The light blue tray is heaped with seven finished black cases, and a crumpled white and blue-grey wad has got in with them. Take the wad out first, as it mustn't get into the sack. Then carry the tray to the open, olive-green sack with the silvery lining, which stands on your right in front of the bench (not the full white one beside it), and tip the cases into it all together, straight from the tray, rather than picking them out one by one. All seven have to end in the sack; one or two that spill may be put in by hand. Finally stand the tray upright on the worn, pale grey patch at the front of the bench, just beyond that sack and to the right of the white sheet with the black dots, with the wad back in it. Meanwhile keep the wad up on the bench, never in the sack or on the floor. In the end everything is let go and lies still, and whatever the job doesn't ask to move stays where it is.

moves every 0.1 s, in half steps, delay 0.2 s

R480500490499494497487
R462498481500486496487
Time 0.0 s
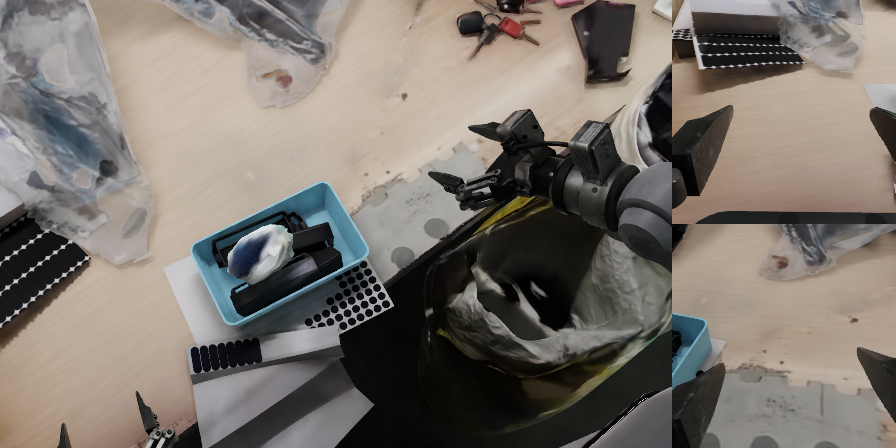C566 R536708368436554556565498576087e651664269 L433717290458534584589498546088e500685142

R440494473501478494490e519452579
R432496467500476491500e520438599
R432500462499474488500
R430498461498474490500
R430494466500474491500e490436611
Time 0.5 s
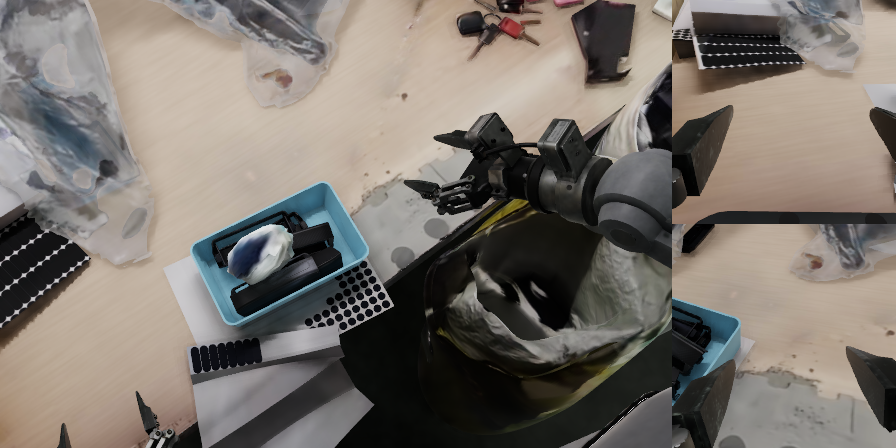C566 R524707362432558545552495585076e652657283 L433717290458534584589498546088e500685142

R433494469500474491500e487418616
R438500472502472487500
R436500471502470487500
R454496480503478490500e468462574
R452492483502476492500e463496558
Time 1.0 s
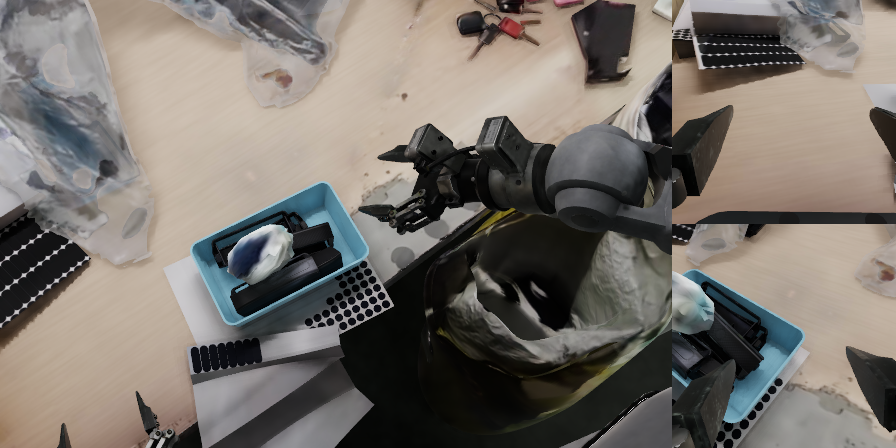C566 R507707353428564526528493596076e646647308 L433717290458534584589498546088e500685142

R446496478500468487500
R436490480499466488500
R435484483500466491500
R450490489502466487500
R458494490502464487500
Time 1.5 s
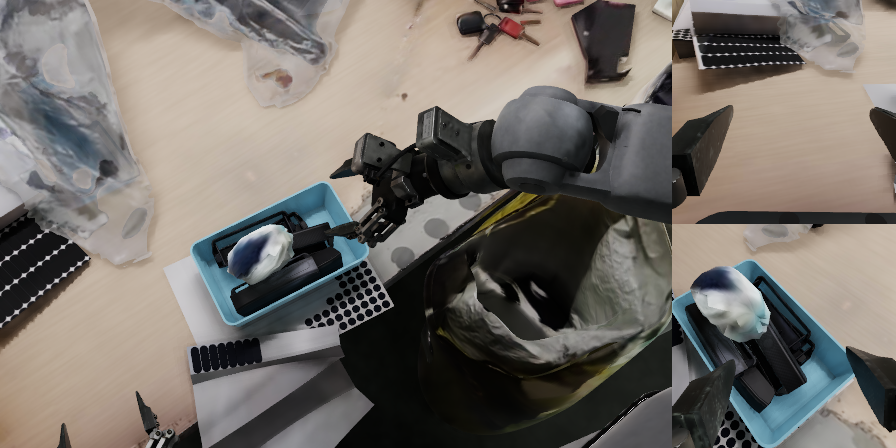C566 R496706346430571507503493600076e635646322 L433717290458534584589498546088e500685142

R460494491502464487500
R461494492502466487500
R476494499502480492500
R479494501501482494500
R483500494500478491500
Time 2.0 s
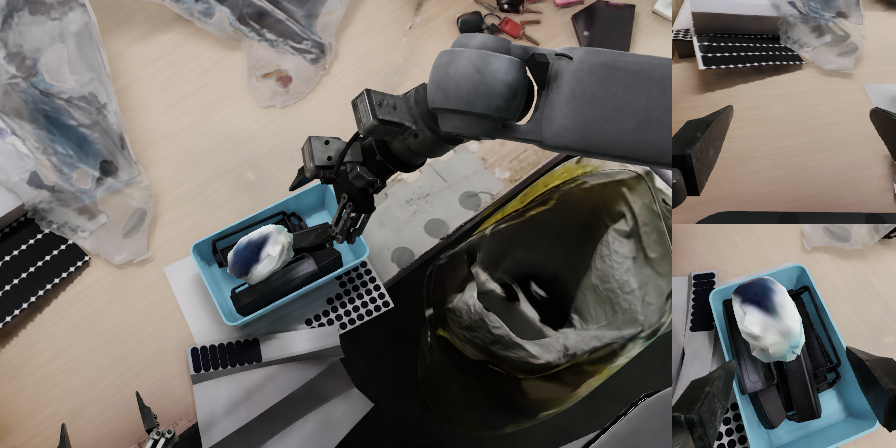C566 R488705343439578488473494596076e620640336 L433717290458534584589498546088e500685142

R478496494499478493500
R481496497498480495500e457476528
R483498498499480493500e455472527
R487500500500478491500
R487498500501486494500
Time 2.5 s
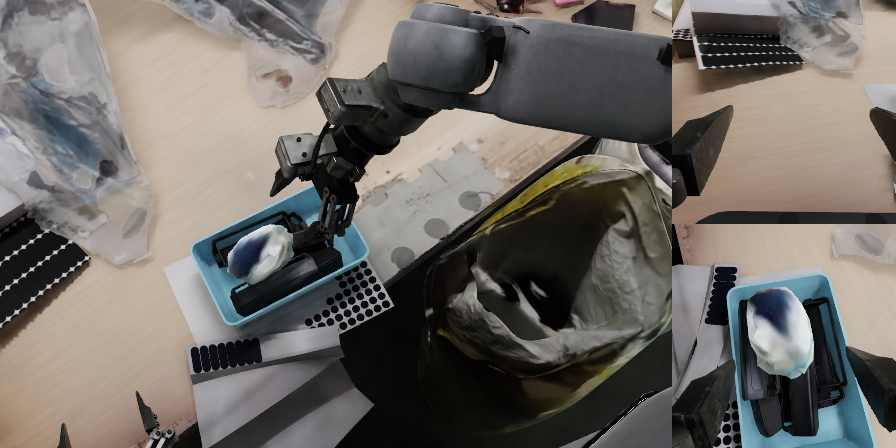C566 R486705342447582477456497590076e611638341 L433717290458534584589498546088e500685142

R490500502502490496500
R493500496500486496500
R494500499500490496500e477482511
R494500504e488484507
R498500504
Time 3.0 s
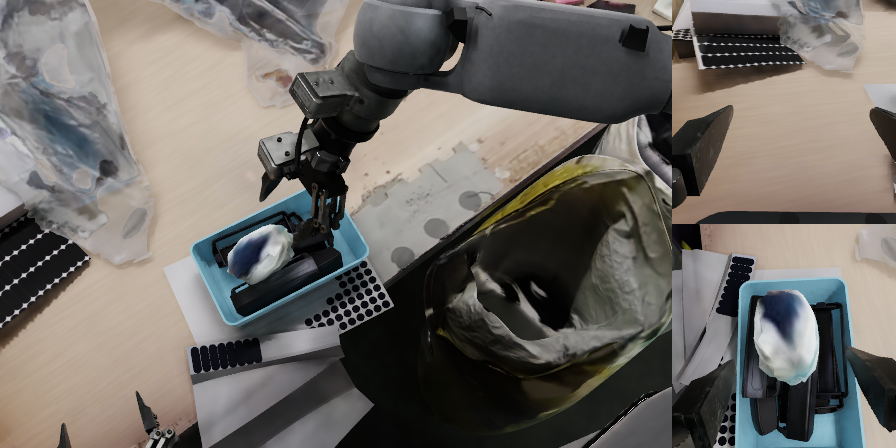C566 R484705341454584471445500584076e604636345 L433717290458534584589498546088e500685142

hold
hold
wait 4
R495516493
R489530486
R486542478
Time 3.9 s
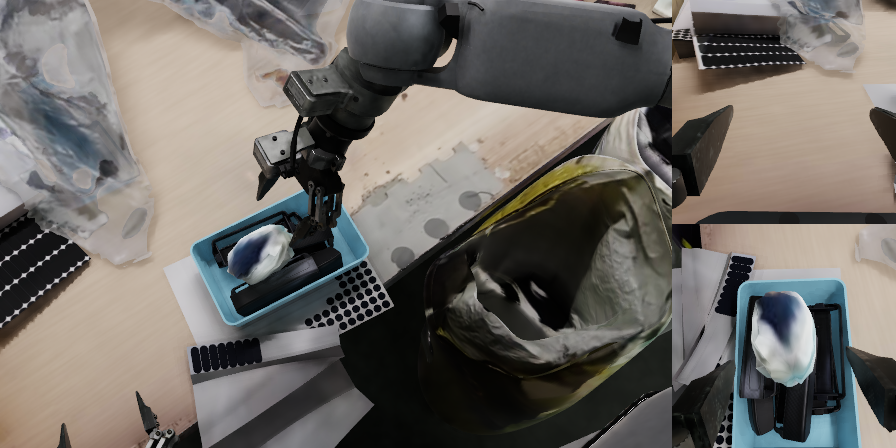C566 R483705342454584472446499584076e602635346 L433717290458534584589498546088e500685142

R486540480
R487534485
R490526488e489496504
R495518493e493488505
R497514496
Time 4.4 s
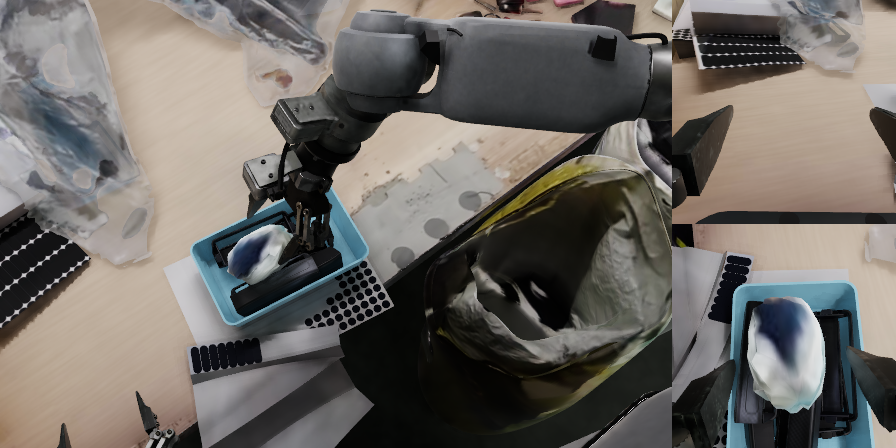C566 R479714338454584471446499584076e599637346 L433717290458534584589498546088e500685142

R495512497
R494514495
R495516493
R495516493
R496514494e494486504
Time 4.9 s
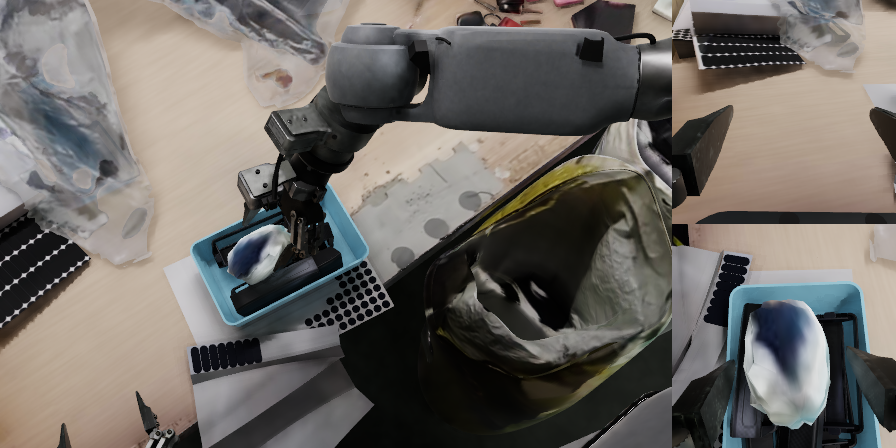C566 R477717337454584471445499584076e597636347 L433717290458534584589498546088e500685142

R499508497e496484505
R504504502
hold
hold
hold
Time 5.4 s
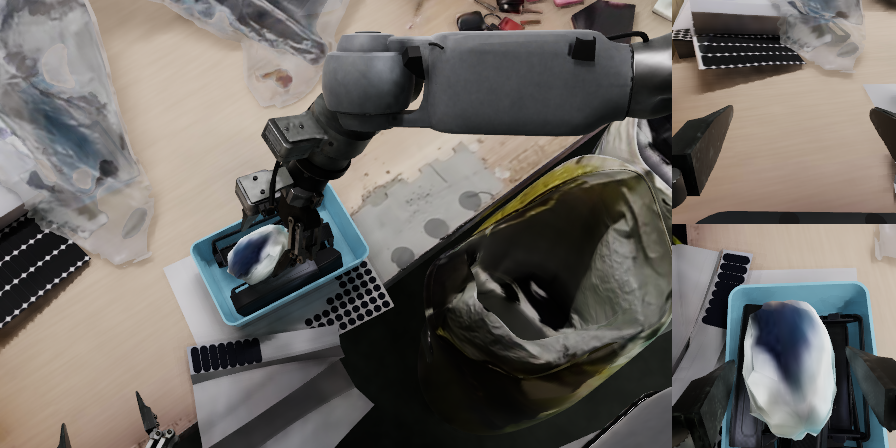C566 R477718336454584471445499584076e596635347 L433717290458534584589498546088e500685142

R500500500500500500460
R500500500500500500460
R500500500500500500460
R500500500500500500460
R500500500500500500460
R500500500500500500460
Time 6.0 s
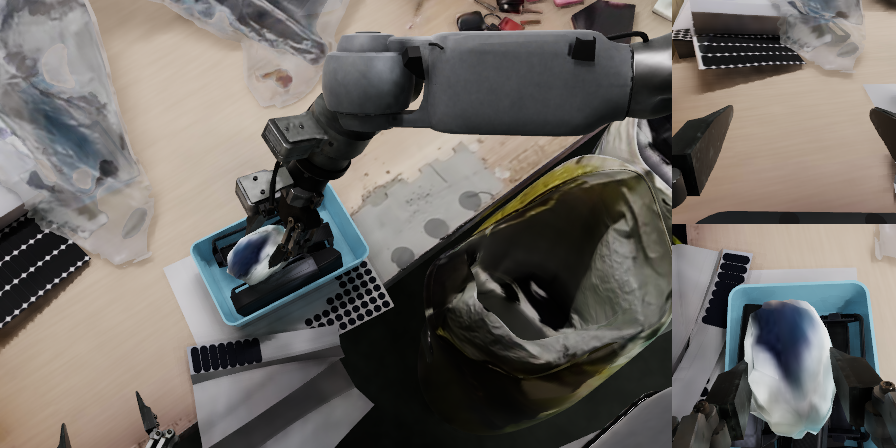C566 R477718336454584471445499584051e596635347 L433717290458534584589498546088e500685142

R500488500
R500476500
R505458509
R509446518
R521460544
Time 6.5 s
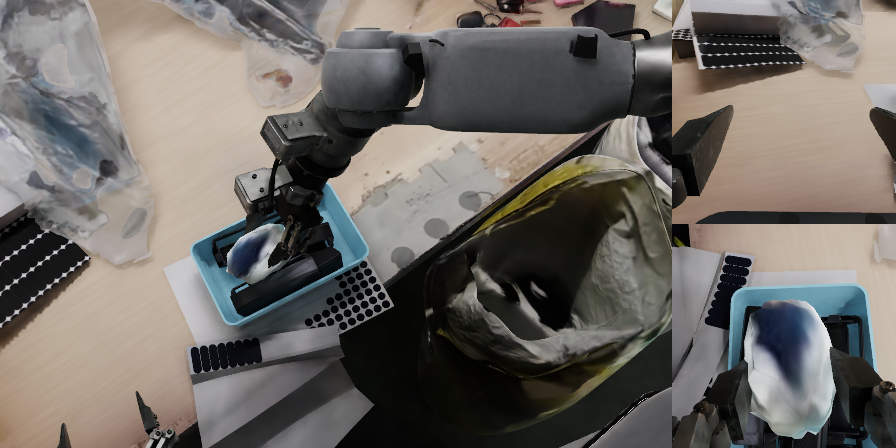C566 R478714336455584470445500584051e597634347 L433717290458534584589498546088e500685142

R528478561e521472497
R527494558500504500490e517476497
R530502557
R535508560500504500490
R538510572
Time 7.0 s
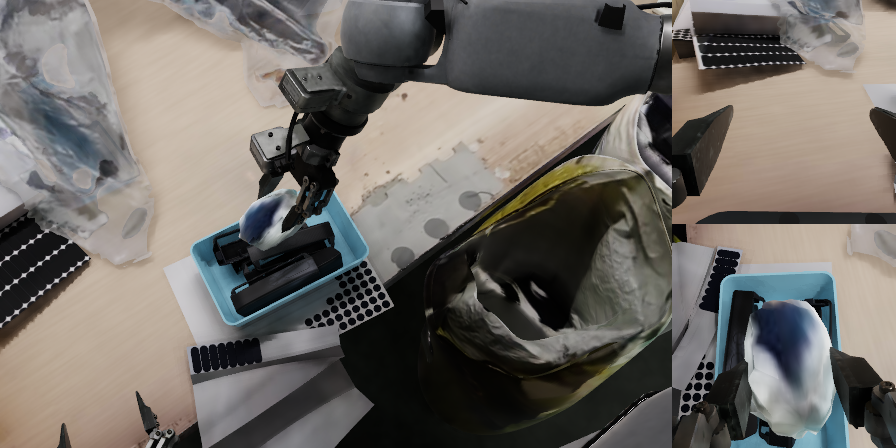C566 R484709348454584470445499584051e601629347 L433717290458534584589498546088e500685142

R539510570
R536512571
R536512571501504498490
R539512570
R539510570500504500490
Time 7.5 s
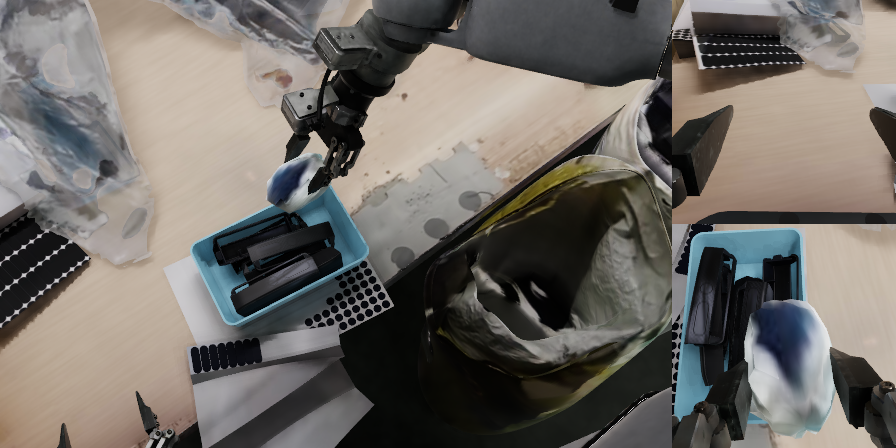C566 R491712363454584471446499584051e603628346 L433717290458534584589498546088e500685142

R539510570
R541512571501506498490
R540514569
R537514565e487514503
R536516567e483516503
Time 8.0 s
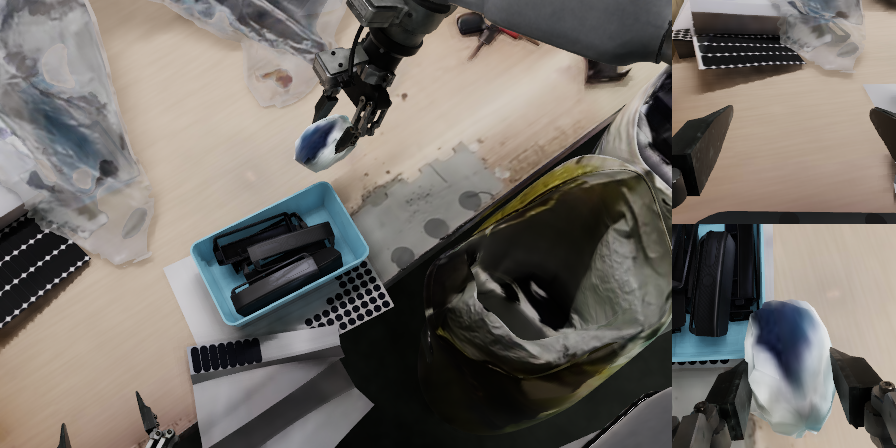C566 R501714381453584473448499585051e601629347 L433717290458534584589498546088e500685142

R534516568497504501490
R530516561
R529528554
R524536547
R520536537
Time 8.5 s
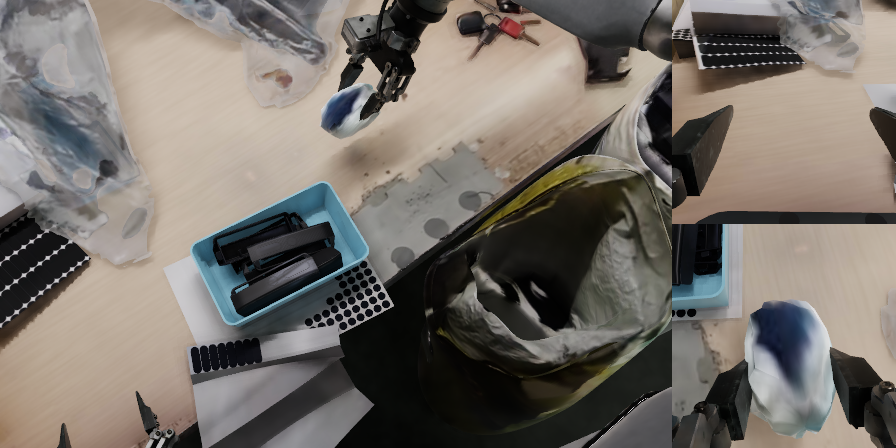C566 R509719395453584473449499586051e596632348 L433717290458534584589498546088e500685142

R516534526
R512532517
R512530512
R508524511
R507520508e487498503
